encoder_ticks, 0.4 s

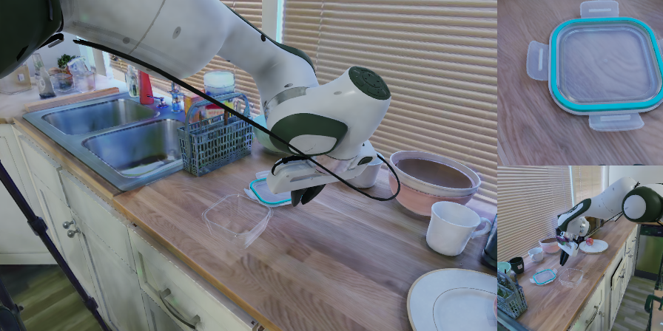R joints -18 25 -2 -100 35 126 -54, 667 -142 60, 23 40 -89, 87 -49 0, 18. Camera 134 -432 465, 68 56 -47, 64 -77 1
1848,2338,2023,914,2443,3485,1429,18

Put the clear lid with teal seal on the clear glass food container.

1837,2353,2031,934,2458,3469,1405,18
